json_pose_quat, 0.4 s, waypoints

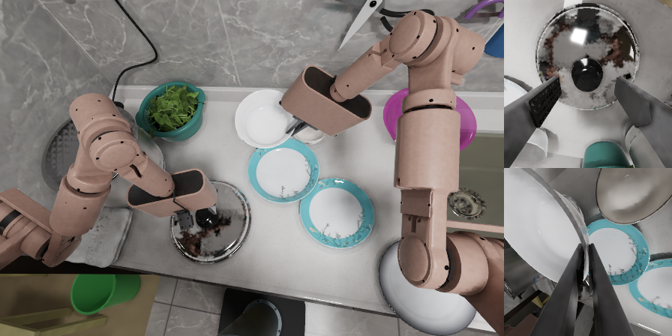R 581 -97 158, 11 46 -88, -20 -86 -47, 4. L 357 118 104, -1 0 -100, -32 95 0, 70. Camera 244 -120 684, 38 19 -91, 15 -98 -14
{"right": {"position": [0.581, -0.097, 0.158], "rotation": [0.242, -0.964, 0.109, -0.030], "gripper": 0.004}, "left": {"position": [0.357, 0.118, 0.104], "rotation": [0.004, 0.163, -0.987, 0.000], "gripper": 0.070}}

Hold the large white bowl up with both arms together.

{"right": {"position": [0.580, -0.075, 0.163], "rotation": [0.235, -0.970, 0.059, -0.032], "gripper": 0.000}, "left": {"position": [0.359, 0.121, 0.102], "rotation": [0.001, 0.164, -0.986, 0.001]}}
